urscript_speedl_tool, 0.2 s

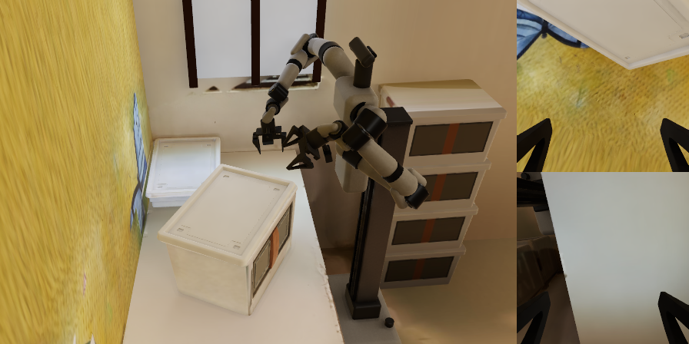R 53 1104 1772, 13 99 -11, -99 13 4, 89. L 92 849 1329, -76 64 12, 12 31 -94, 89. Camera 1381, 0 56 83, 100 0 0

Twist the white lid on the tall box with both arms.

speedl(in_tool([0.036, -0.012, -0.006, 0.10, 0.32, 0.28]), a=5) # right
rq_move(2) # right
speedl(in_tool([0.003, 0.074, 0.012, 0.39, 0.10, -0.63]), a=5) # left
rq_move(3) # left
